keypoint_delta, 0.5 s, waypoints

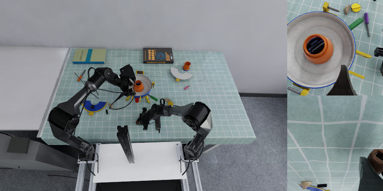R -12 932 366, -51 86 -1, 3 0 -100, 19. L -53 728 491, 53 83 17, 28 2 -96, 58. Camera 968, 1 85 52, 100 -2 0

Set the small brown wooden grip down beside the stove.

R498511498502501481500501519 L500500500
